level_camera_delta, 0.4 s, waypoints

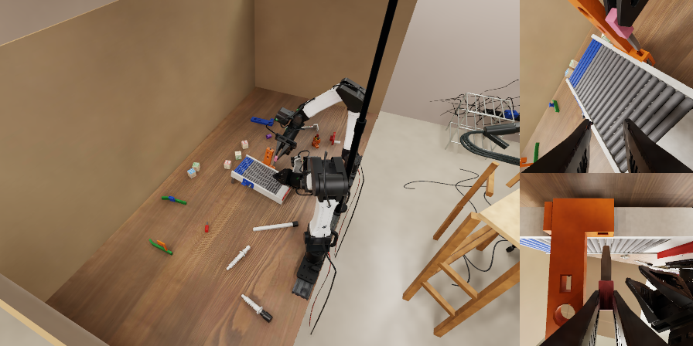R 77 921 998, -50 49 -71, 86 17 -48, 13. L 78 945 891, -71 44 55, 65 70 28, 29. Camera 1046, 0 72 70, 100 0 0

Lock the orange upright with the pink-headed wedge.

R498505501500501500487 L500500500500500500501
